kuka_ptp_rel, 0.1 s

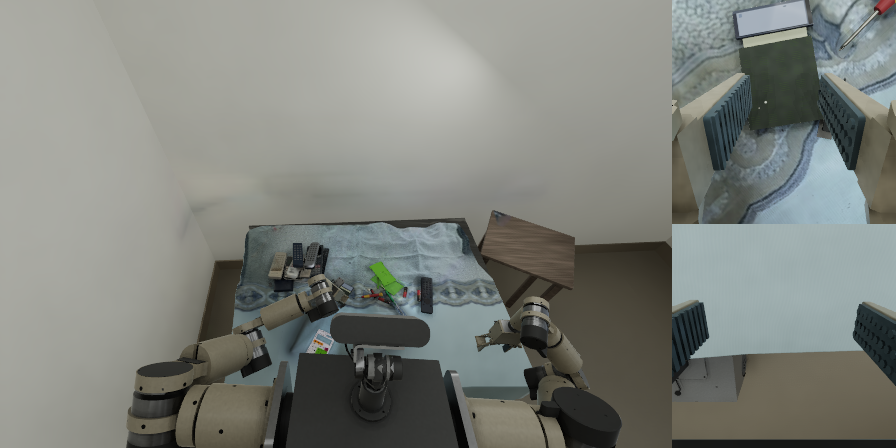R joints 157 -62 53 117 72 -133 -114, 290 -447 118, 0 -1 -100, 2 -100 1, 76. L joints -135 -110 152 -72 -6 83 -27, 505 67 46, 37 -23 -90, -62 -78 -5, 38. Camera -123 67 1183, 66 2 -75, 5 -100 2

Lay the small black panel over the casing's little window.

L: PTP_REL {A1 -0.03, A2 0.01, A3 -0.06, A4 0.33, A5 0.43, A6 -0.68, A7 -1.68}
L: GRIP(38.7)
